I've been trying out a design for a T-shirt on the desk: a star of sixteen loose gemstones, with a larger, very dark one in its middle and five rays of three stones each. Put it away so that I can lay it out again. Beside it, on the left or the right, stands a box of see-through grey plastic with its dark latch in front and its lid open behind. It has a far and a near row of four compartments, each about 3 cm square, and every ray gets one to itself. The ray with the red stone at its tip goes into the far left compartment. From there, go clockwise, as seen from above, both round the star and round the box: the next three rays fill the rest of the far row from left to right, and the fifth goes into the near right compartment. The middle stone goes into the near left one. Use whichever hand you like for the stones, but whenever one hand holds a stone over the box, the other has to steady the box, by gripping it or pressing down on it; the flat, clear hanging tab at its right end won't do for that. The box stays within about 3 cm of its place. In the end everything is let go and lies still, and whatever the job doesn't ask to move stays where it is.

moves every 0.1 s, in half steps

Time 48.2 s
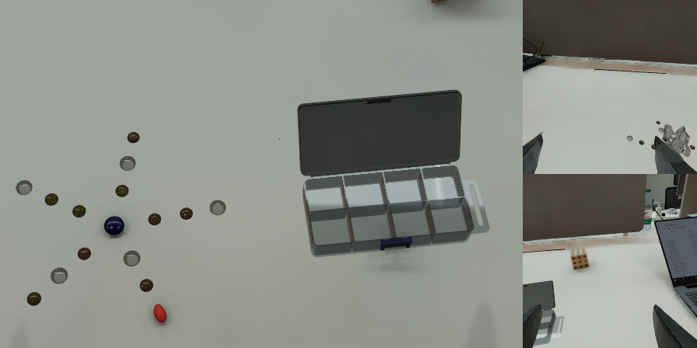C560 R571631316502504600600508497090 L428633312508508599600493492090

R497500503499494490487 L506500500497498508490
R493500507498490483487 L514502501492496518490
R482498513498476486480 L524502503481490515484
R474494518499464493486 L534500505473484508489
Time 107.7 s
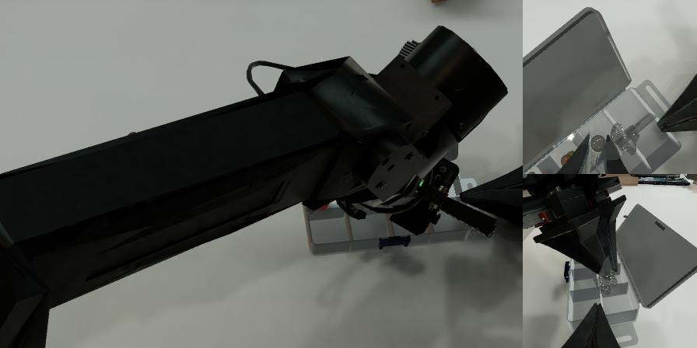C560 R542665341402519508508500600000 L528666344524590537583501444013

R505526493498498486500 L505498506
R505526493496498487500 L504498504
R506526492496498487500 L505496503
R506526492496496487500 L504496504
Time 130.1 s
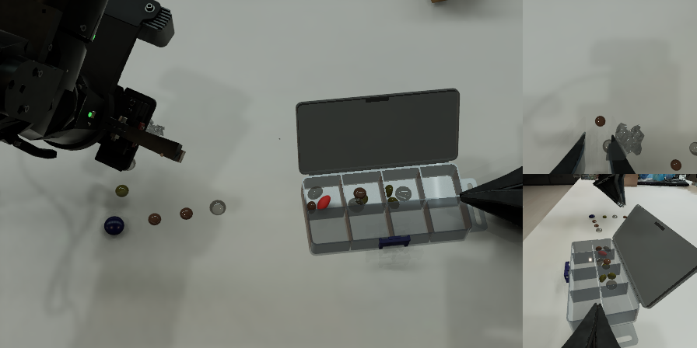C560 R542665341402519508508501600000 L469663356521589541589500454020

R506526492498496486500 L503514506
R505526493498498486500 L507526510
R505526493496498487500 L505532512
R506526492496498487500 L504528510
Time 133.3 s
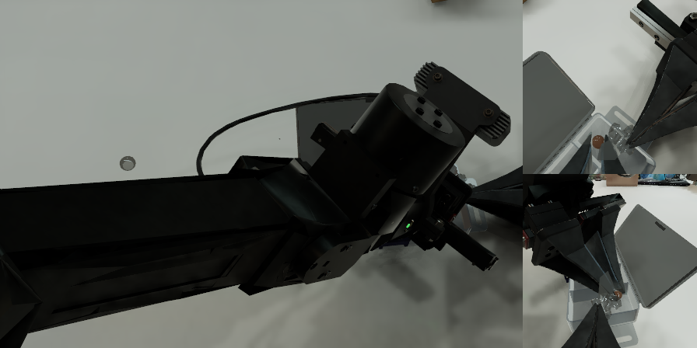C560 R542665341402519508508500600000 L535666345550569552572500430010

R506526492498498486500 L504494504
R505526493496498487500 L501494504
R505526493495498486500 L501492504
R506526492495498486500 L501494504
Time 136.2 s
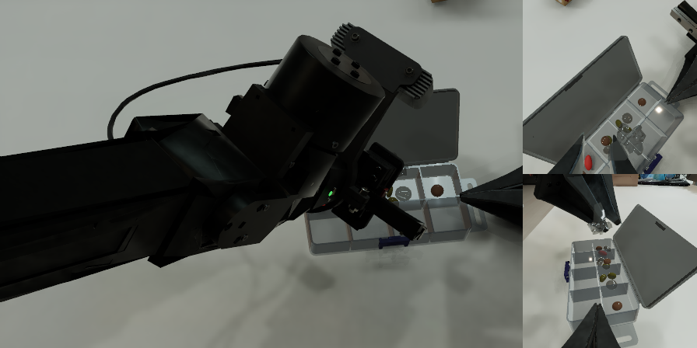C560 R542665341402519508508500600000 L514655345542574552577501437023

R505526493496498487500 L351508496479484516500
R505526493496498487500 L353510501478484514500
R506526492496498487500 L354512502478486514500
R506526492498496486500 L367518504479488513500
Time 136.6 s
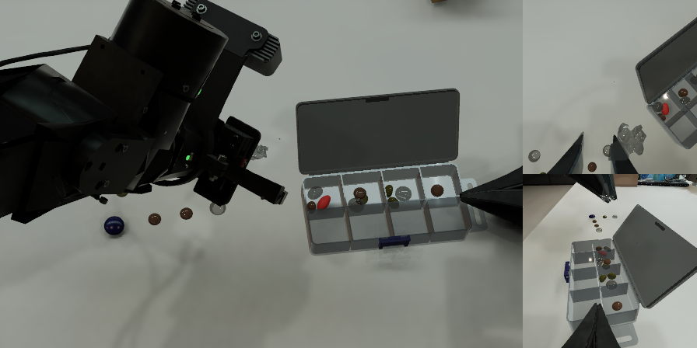C560 R542665341402519508508500600000 L487655348530583548585500447023

R505526493497496484500 L378522505481490512500
R505526493495498486500 L408530502482492510500
R506526492496498487500 L429536499485496508500
R506526492496498487500 L458540495488500505500
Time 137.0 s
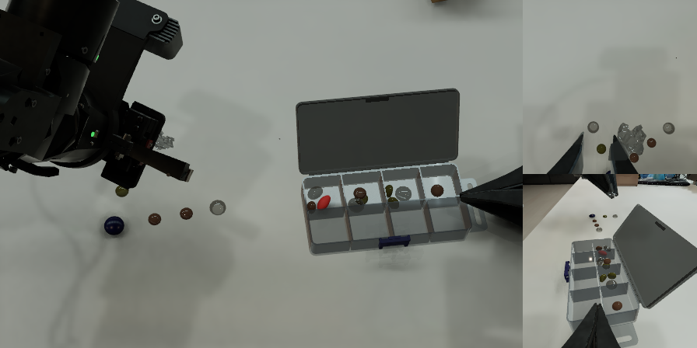C560 R542665341402520508508500600000 L470658351523587543588501452023

R505526493496498487500 L475544493491500502500
R505526493496498487500 L490532492
R506526492498498486500 L499516493
R506526492498496486500 L500508494
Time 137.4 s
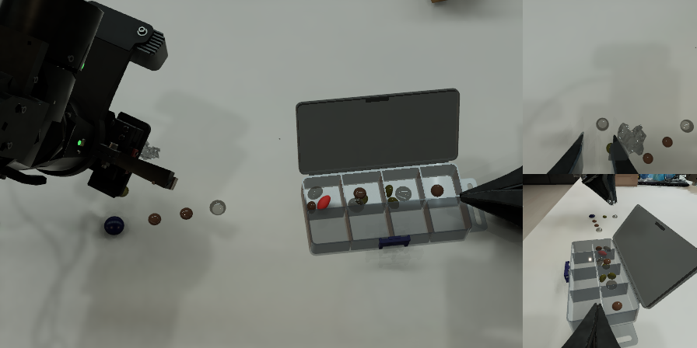C560 R542665341402519508508500600000 L468662351522588542588500453023

R505526493496496487500 L500510492
R505526493495498486500 L499510493
R506526492496498487500 L499510493
R506526492496498487500 L499508493
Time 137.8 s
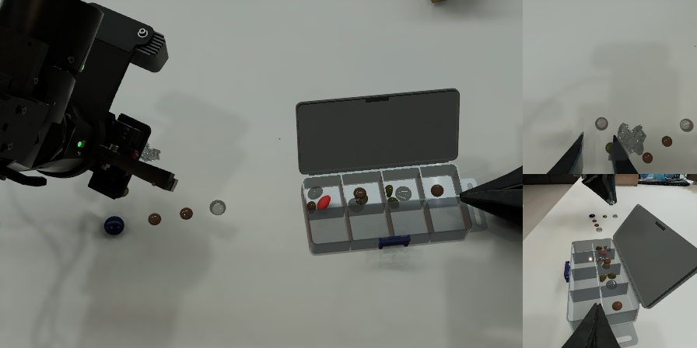C560 R542665341402520508508500600000 L468662350522588541588500452023

R505526493496498487500 L500506494
R505526493496498487500 L499504496
R506526492496498487500 L499504496
R506526492496498487500
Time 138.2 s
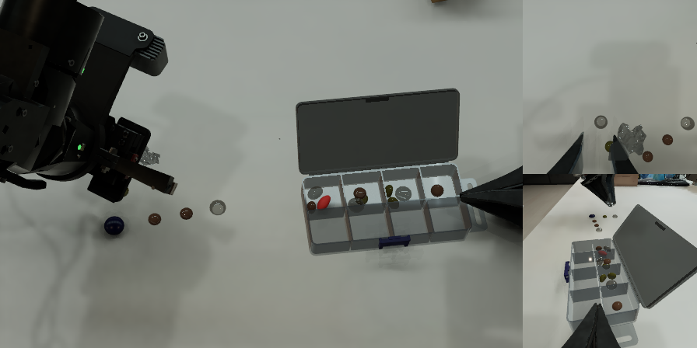C560 R542665341402519508508500600000 L468663350522589541588500452023

R505526493496496487500
R505526493496496487500
R506526492498498486500
R506526492498498486500
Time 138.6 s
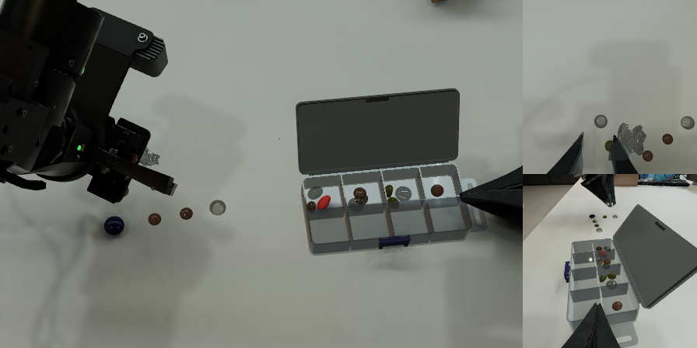C560 R542665341402519508508500600000 L468663350522589541588500452023

R505526493498498486500
R505526493495498486500
R506526492495498486500
R506526492495496486500 L503512506
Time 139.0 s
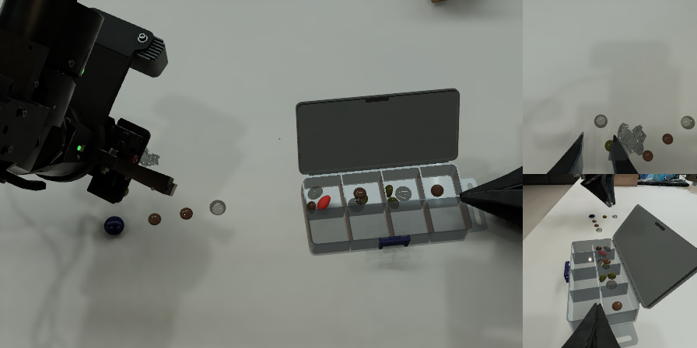C560 R542665341402519508508500600000 L468663350522589541588500452023

R506526492496496487500 L507526510
R505526493496498487500 L508532512
R505526493496498487500 L508528512
R506526492496498487500 L505520509
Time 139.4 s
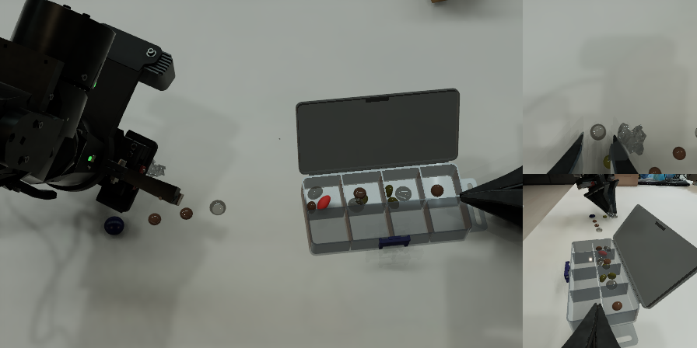C560 R542665341402519508508500600000 L469669351522589539588500452023

R506526492498498486500 L504514507
R505526493498498486500 L504506507
R505526493495498486500 L501504504
R506526492495498486500 L500504500499500501485
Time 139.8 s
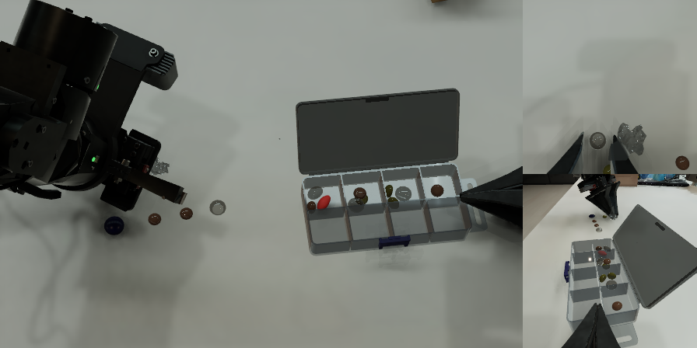C560 R542665341402519508508500600000 L469670352522588541588500452020

R506526492495496486500 L499506499499500501485
R505526493496496487500 L500506497499500501492
R505526493496498487500 L499506496
R505526493496498487500 L500504497
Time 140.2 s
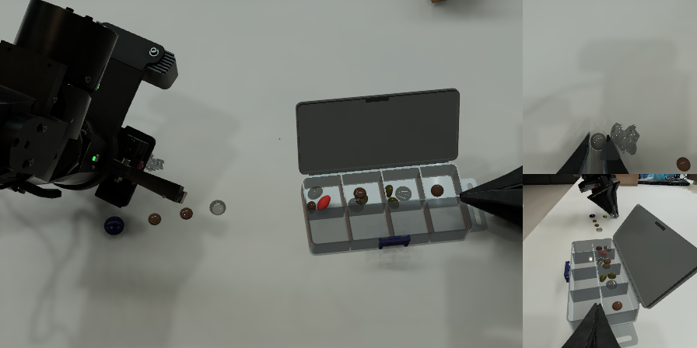C560 R542665341402519508508500600000 L469670352522588541588500452013

R506526492498498486500 L500504497
R506526492498498486500 L500492497499500501505
R506526492496498487500 L502476496
R505526493495498486500 L523448490501502499500
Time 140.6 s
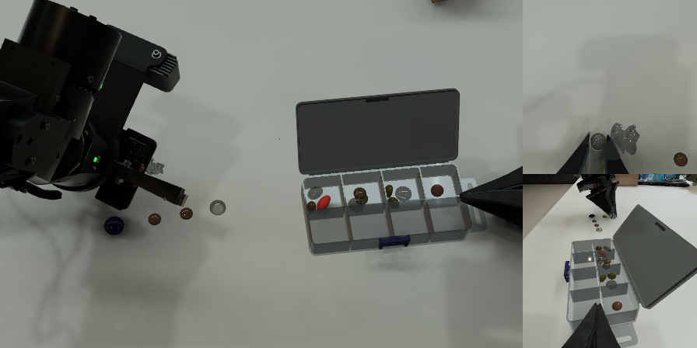C560 R542665341402519508508500600000 L470669350521590539587500451013

R505526493495498486500 L543420491507504496500
R506526492495496486500 L594418491518510490500
R506526492496496487500 L625434484522512488500
R506526492496498487500 L650460481522514486500
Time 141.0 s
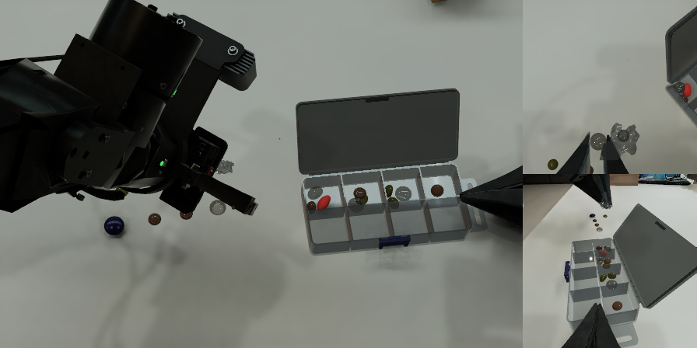C560 R542665341402520508508500600000 L488659345529586543582500443013

R505526493496498487500 L655470490525514483500
R505526493496498487500 L653480502526512482500
R506526492496498487500 L654480507525512480500
R506526492496498487500 L641484513522510480500
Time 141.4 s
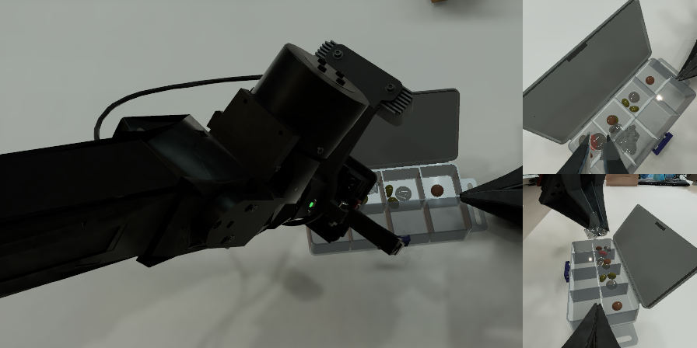C560 R542665341402519508508500600000 L514659342540578547576501435013

R505526493496498487500 L625488517521510481500
R505526493496498487500 L592500519518506484500
R506526492495498486500 L568506519515504487500
R506526492495496486500 L539504519510500491500
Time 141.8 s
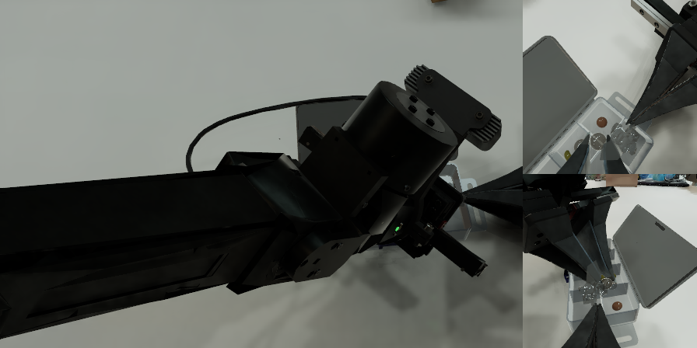C560 R542665341402519508508500600000 L533665343549571550571500430013

R505526493497496484500 L523500517509498492500
R505526493496498487500 L511498512506498495500
R506526492498498486500 L507494507
R506526492498498486500 L503492503
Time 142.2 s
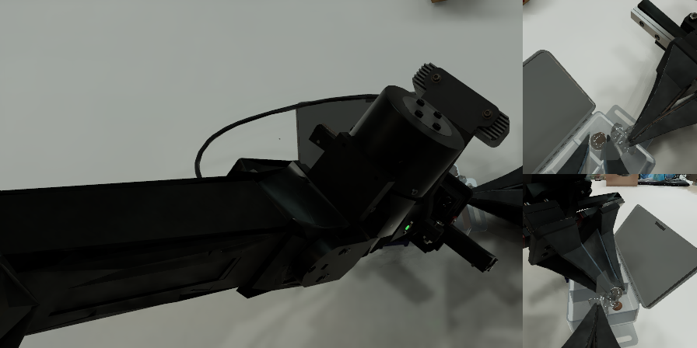C560 R542665341402519508508500600000 L535665344550569553572501431013

R506526492496498487500 L503492503
R505526493496498487500 L504492502
R505526493495496486500 L504492502
R506526492495498486500 L501492501
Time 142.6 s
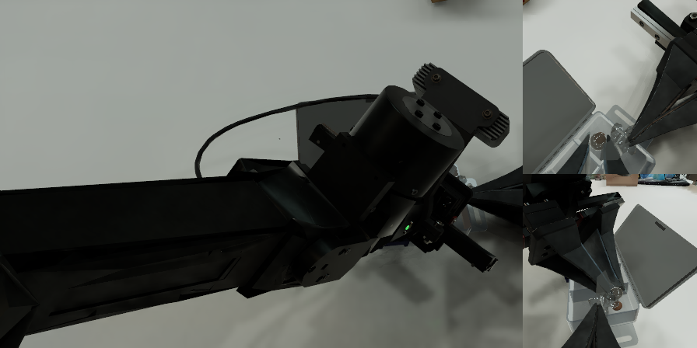C560 R542665341402520508508500600000 L535665344550569553572501431013

R506526492496498487500 L501492501
R505526493498498486500 L501494501
R505526493496498487500 L501494501
R506526492496498487500 L501494501
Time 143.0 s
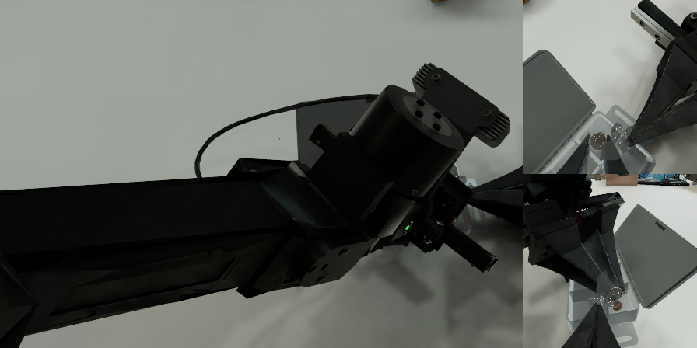C560 R542665341402520508508500600000 L535665344550569553572501431013

R506526492496496487500 L501494501
R505526493496496487500 L501494501
R506526492496498487500 L501496501
R506526492496498487500 L501496501
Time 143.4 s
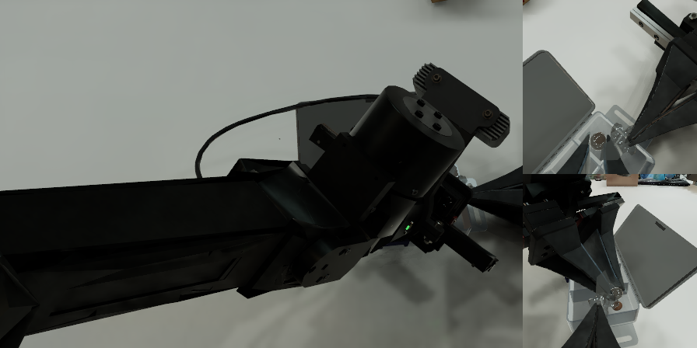C560 R542665341402519508508500600000 L535665344550569553572501431013

R505526493496498487500 L501496501
R505526493498498486500
R506526492495498486500
R506526492495498486500
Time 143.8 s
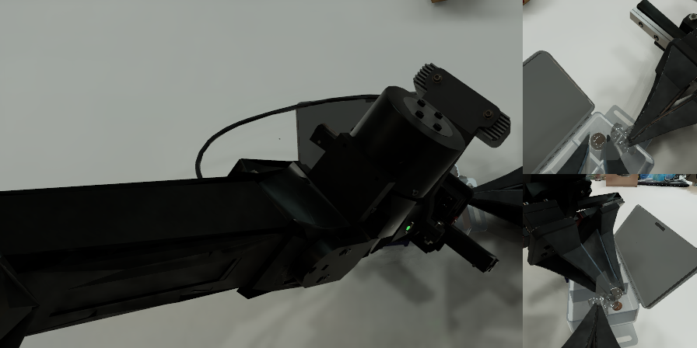C560 R542665341402519508508500600000 L535665344550569553572501430013

R505526493495496486500
R505526493495496486500
R506526492496498487500
R506526492498498486500
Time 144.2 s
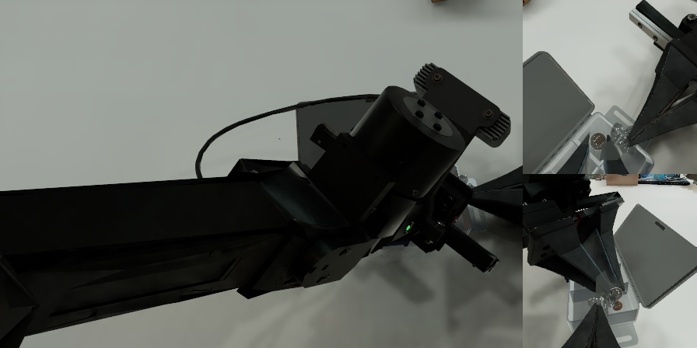C560 R542665341402520508508501600000 L535665344550568553572501430013

R506526492498498486500
R505526493498498486500 L500498500500500500514
R505526493496498487500 L500498500500500500505
R506526492495496486500 L497486500
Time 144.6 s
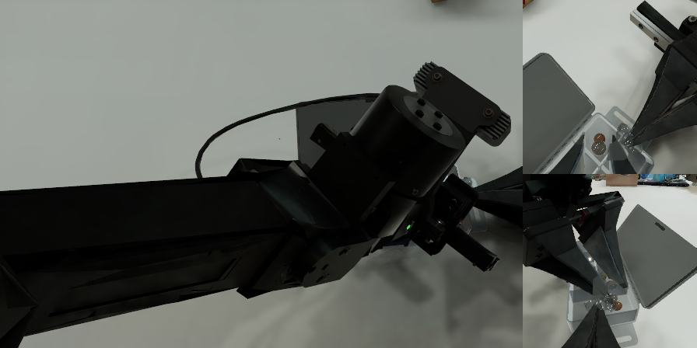C560 R542665341402520508508500600000 L535665344550568553572501431020

R506526492495496486500 L492478500
R505526493496498487500 L462466499496496504500
R506526492496498487500 L432464499491494508500
R506526492496498487500 L390478497488488514500
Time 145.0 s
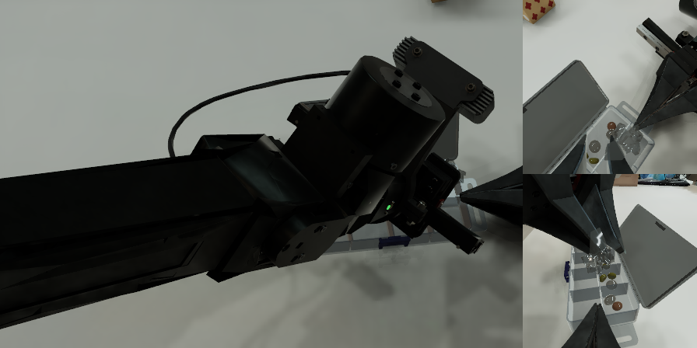C560 R542665341402519508508500600000 L527657344549570553573500432018

R506526492496498487500 L361496495483486518500
R505526493498498486500 L350508492481484517500
R505526493496498487500 L350510492479486516500
R506526492495498486500 L352512491479486516500
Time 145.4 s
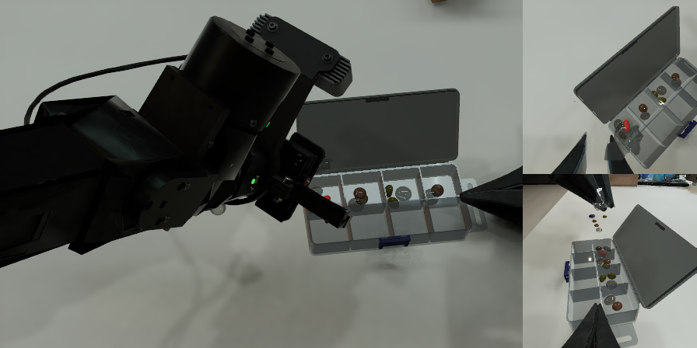C560 R542665341402519508508500600000 L500654345537579550581500441018

R506526492495496486500 L353514489479486516500
R505526493496496487500 L363520488479488516500
R505526493496498487500 L376524488479490513500
R506526492496498487500 L403534488482494510500
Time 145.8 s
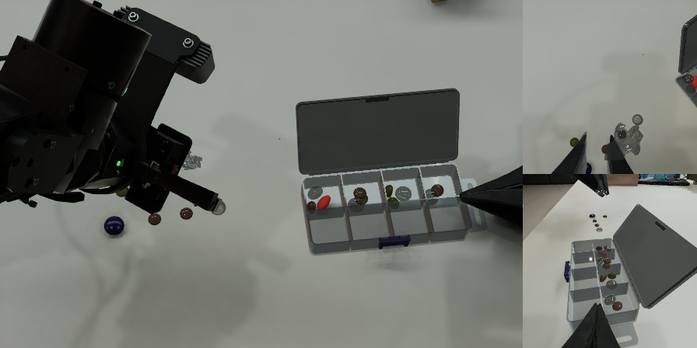C560 R542665341402519508508500600000 L476656345526586544586500449018

R506526492498498486500 L426540486487496509500
R505526493498498486500 L455544486490498507500
R505526493496498487500 L474540492493500504500
R506526492495498486500 L490526495
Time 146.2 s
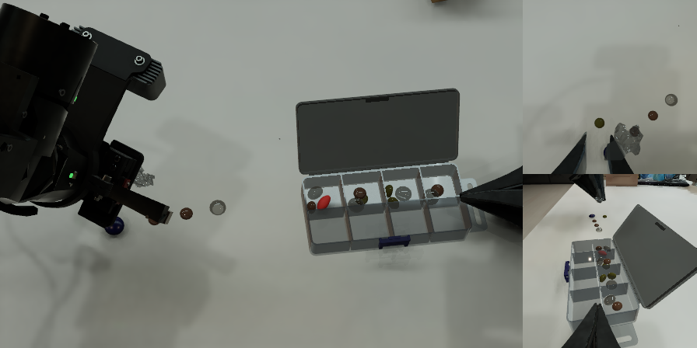C560 R542665341402519508508500600000 L468661344523588541587500450018

R506526492496496487500 L496518496
R505526493496496487500 L496514496
R505526493496498487500 L496514496
R506526492496498487500 L497514494
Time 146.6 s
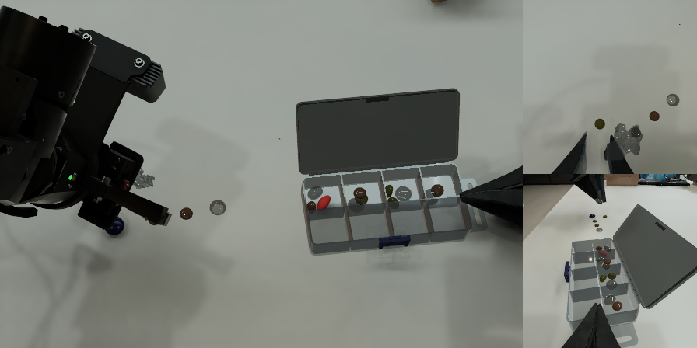C560 R542665341402519508508500600000 L468661344524588541586500450018

R506526492496498487500 L497512494
R506526492496498487500 L497510494
R505526493498498486500 L497506497
R505526493496498487500 L497504497
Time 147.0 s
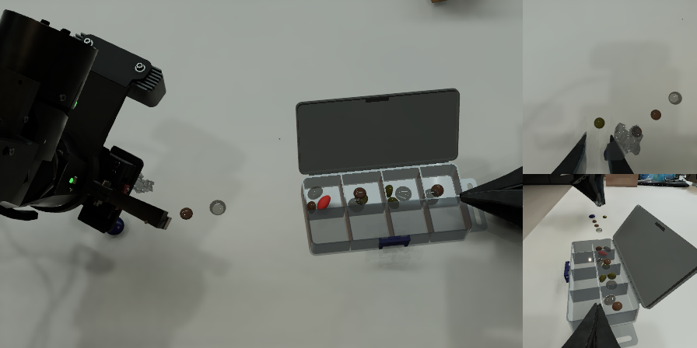C560 R542665341402519508508500600000 L468663343523589540586500450018

R506526492495498486500 L497502497
R506526492495496486500
R505526493495496486500
R506526492496498487500
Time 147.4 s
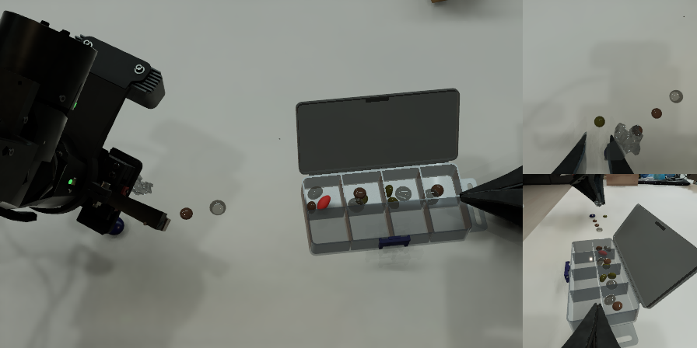C560 R542665341402520508508501600000 L467663343523589540586500450018

R506526492496498487500
R506526492496498487500
R505526493498498486500
R505526493498498486500
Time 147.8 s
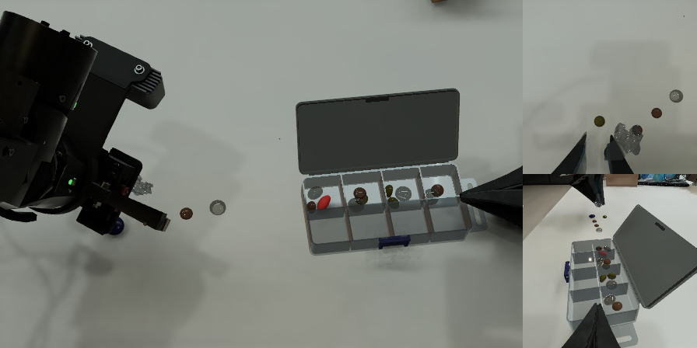C560 R542665341402519508508500600000 L467663343523589540586500450018

R506526492495498486500
R506526492495496486500
R505526493495496486500
R505526493496498487500
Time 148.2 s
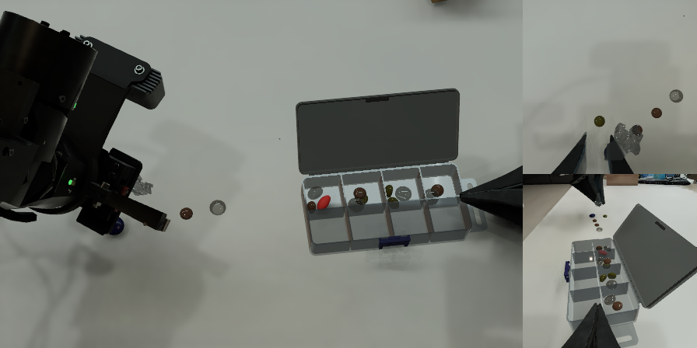C560 R542665341402520508508501600000 L467663343523589540586500450018

R506526492496498487500
R506526492498498486500
R505526493498498486500 L503512506
R505526493496498487500 L505526512
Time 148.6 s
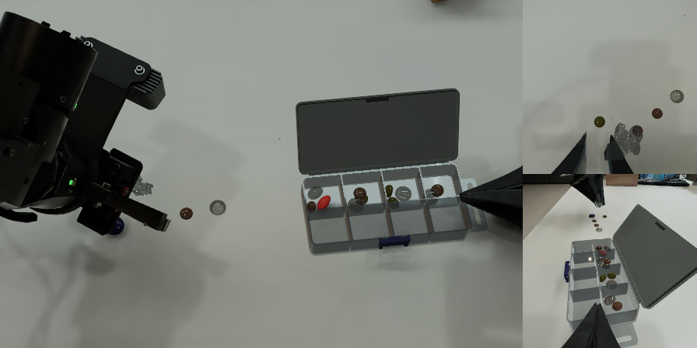C560 R542665341402520508508500600000 L467664343523589539586500450018

R506526492496496487500 L506534513
R506526492496496487500 L505532512
R506526492496498487500 L505522509
R505526493496498487500 L503518506
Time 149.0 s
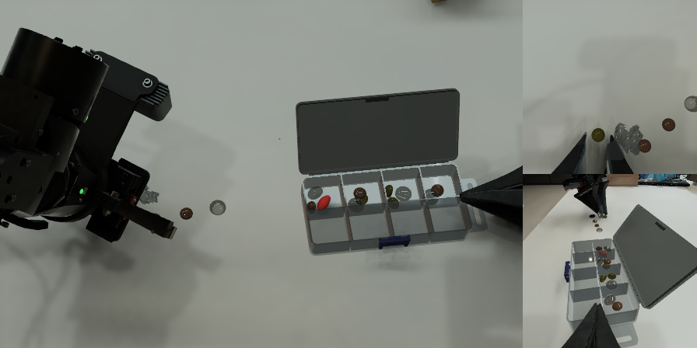C560 R542665341402519508508500600000 L468670344523589539586500450018

R505526493496498487500 L501510504
R506526492495498486500 L501504504
R506526492495498486500 L501504501500498500489
R506526492495498486500 L500506500500498500489
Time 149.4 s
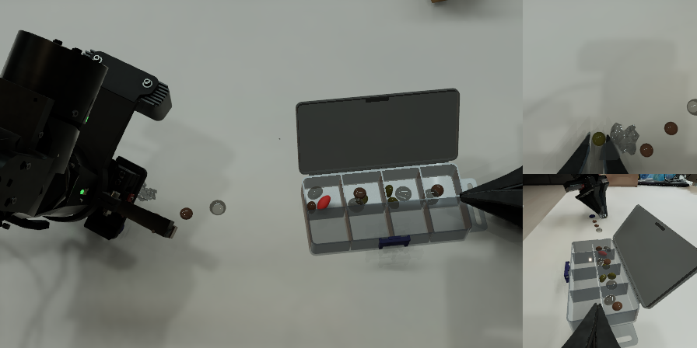C560 R542665341402519508508500600000 L468670345523589540586500450011

R505526493497498484500 L500506500
R505526493498498486500 L500504500
R506526492495496486500 L499504499
R506526492495496486500 L499504499
